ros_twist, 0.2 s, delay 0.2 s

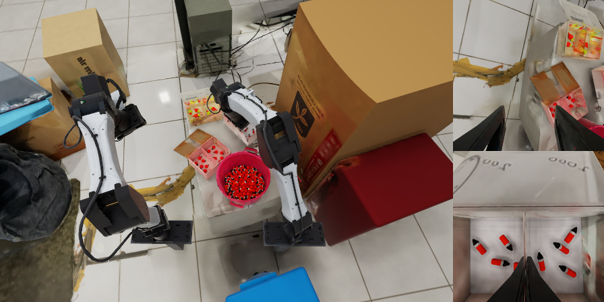R 420 -62 75, 28 -32 -91, -74 -67 1, 2. L 286 295 243, 44 -10 -89, 39 -87 29, 51. Camera -165 -15 914, 47 2 -88, 2 -100 -2

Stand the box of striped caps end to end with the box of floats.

right_twist: {linear: {x: 0.065, y: -0.024, z: -0.002}, angular: {x: -0.02, y: 0.01, z: 0.68}}
right_gripper: {position: 0.000}
left_twist: {linear: {x: 0.000, y: 0.000, z: 0.000}, angular: {x: 0.00, y: 0.00, z: 0.00}}
left_gripper: {position: 0.050}
